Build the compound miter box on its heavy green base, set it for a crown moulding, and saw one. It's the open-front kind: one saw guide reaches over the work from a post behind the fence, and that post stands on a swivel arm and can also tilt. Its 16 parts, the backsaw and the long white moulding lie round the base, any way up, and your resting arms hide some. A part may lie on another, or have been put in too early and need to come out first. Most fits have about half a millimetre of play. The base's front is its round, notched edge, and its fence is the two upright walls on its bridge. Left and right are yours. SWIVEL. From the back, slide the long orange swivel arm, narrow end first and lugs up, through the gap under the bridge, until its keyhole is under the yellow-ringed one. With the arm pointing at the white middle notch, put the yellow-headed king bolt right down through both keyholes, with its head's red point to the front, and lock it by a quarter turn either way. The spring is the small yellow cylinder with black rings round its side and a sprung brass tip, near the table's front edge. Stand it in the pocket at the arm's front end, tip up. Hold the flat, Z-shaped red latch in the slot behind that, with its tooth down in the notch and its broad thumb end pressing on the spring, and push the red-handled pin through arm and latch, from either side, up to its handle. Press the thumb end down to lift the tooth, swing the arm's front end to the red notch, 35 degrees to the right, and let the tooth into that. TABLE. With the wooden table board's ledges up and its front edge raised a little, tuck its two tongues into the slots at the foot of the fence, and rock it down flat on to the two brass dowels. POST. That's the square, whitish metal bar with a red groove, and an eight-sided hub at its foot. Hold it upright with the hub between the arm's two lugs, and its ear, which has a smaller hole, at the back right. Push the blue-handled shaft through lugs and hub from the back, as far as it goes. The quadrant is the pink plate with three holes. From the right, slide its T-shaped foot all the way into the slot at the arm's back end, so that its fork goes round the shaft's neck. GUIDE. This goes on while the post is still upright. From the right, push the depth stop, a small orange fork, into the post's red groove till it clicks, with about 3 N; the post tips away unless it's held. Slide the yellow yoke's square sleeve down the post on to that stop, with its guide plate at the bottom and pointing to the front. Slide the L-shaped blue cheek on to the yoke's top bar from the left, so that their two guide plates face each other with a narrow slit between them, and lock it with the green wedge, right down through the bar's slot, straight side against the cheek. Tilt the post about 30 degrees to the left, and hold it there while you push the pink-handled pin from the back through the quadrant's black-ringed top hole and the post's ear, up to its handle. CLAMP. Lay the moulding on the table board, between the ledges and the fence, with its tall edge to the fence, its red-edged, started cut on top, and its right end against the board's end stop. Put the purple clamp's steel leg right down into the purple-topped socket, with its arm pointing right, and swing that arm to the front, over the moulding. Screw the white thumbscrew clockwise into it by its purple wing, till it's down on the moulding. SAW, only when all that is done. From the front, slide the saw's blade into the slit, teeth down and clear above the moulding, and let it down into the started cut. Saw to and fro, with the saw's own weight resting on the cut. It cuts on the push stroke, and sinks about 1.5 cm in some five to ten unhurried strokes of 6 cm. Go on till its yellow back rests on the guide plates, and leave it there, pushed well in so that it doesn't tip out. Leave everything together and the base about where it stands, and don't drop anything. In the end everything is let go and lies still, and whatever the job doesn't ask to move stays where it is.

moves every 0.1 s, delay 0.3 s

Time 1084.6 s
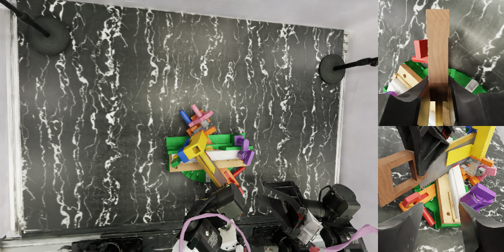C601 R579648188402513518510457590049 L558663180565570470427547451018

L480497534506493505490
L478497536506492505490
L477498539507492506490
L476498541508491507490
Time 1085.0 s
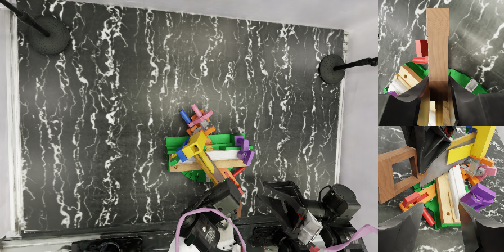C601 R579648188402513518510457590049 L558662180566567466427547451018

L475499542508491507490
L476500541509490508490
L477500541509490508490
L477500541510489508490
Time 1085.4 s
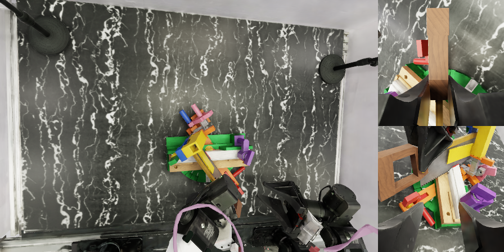C601 R579648188402513518510457590049 L557661180567565463427547451018

L478500541510489508490
L478500541510489508490
L478500541510489508490
L478501541510489508490
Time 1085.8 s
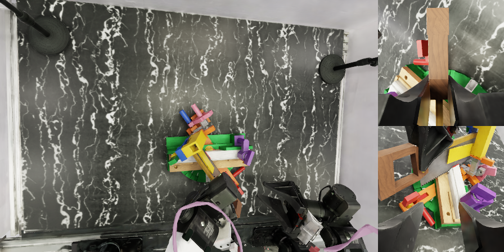C601 R579648188402513518510457590049 L557661180567564462427547451018

L478501541510489508490
L478500541510489508490
L478501541510489509490
L478501541510489509490
L478500541510489508490
L478501541511489508490
L478501540511489508490
L479502539511489509490
L480502538511489509490
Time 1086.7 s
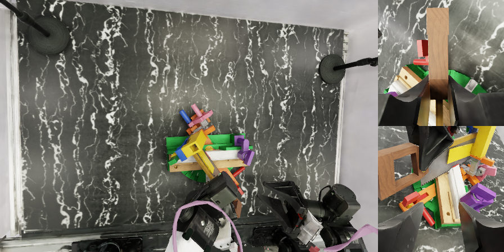C601 R579648188402513518510457590049 L556660181567563461427547451018

L481502537511489509490
L481502537511489509490
L482502535511490509490
L485503531511491509490
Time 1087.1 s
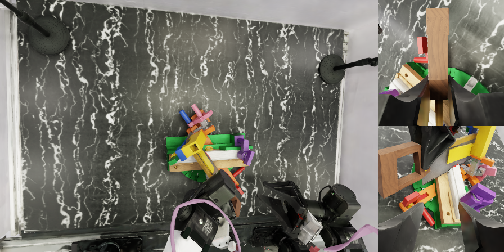C601 R579648188402513518510457590049 L556660182567564462427547451018

L488502525509492508490
L491501519507494506490
L495500512505496504490
L498500506503498503490
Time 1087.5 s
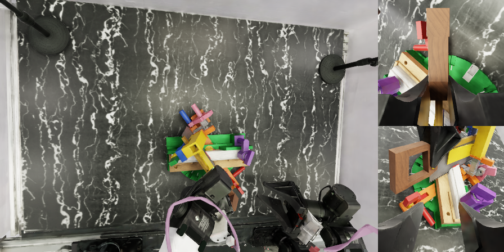C601 R579648188402513518510457590049 L553661188566568469428547449018

L500500503503499502490
L500500502
hold
hold
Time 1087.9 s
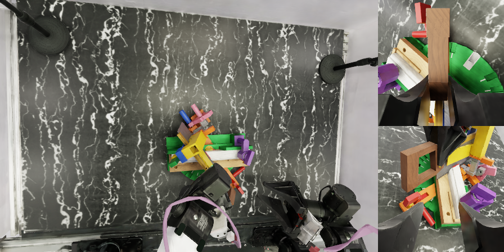C601 R579648188402513518510457590049 L551661191565571473428546448018

hold
L500500500500500500490
hold
L500500500499501499490
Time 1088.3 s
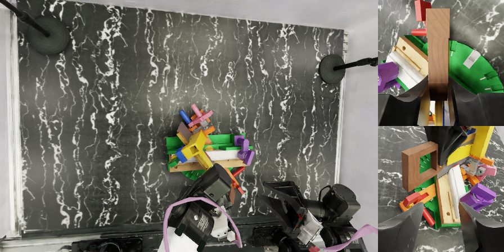C601 R579648188402513518510457590049 L551661191565572474428546448018

L499500500498502498490
L499500500498502498490
L499500500497502498490
L499499500497503497490
L500499500497503497490
L501499499496503497490
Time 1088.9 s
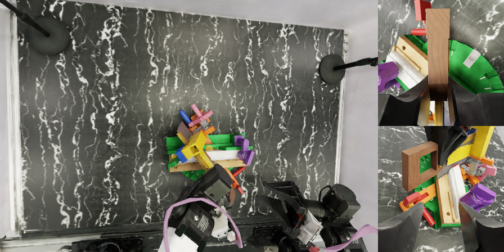C601 R579648188402513518510457590049 L551661191564572474428546448018

L502499498496503497490
L502500497496503497490
L502500496496503497490
L502501496496503497490
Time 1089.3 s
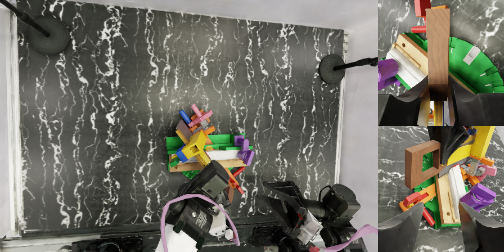C601 R579648188402513518510457590049 L550661192565571472427546449018

L502501496497503497490
L502501496497503497490
L502501496496502498490
L503501496496502498490
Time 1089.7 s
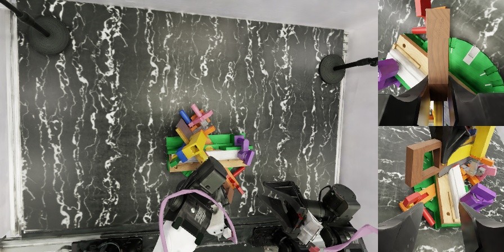C601 R579648188402513518510457590049 L549660193565569469427546449018

L503501496496502498490
L503501496497502498490
L503501496498502498490
L503502496498502498490
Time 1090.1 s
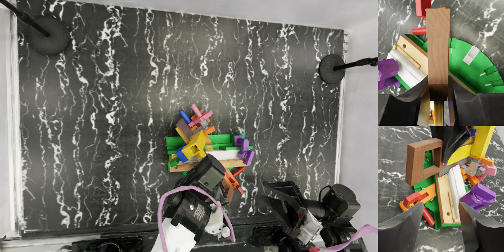C601 R579648188402513518510457590049 L549660193566568467427546449018

L504501496
L503501496
L503501496
L502502496
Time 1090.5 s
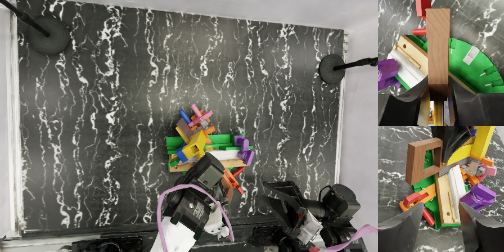C601 R579648188402513518510457590049 L549660193566567467428546449018

L502502497
L501502497
L501502497
L500502497
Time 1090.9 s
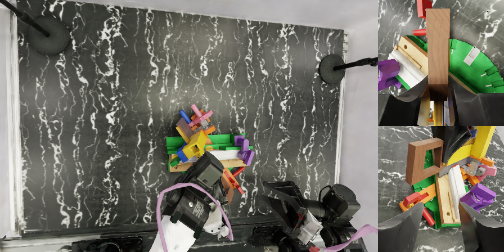C601 R579648188402513518510457590049 L549660193567566466428547449018

L500502497
L500502497
L500502497
L500502497
L500502498
L500502497
L500501498
L500500500500500500490
L500500500500500500518
L500500500500500500519
L500500500500500500517
L500495500
L500490501
L500489501
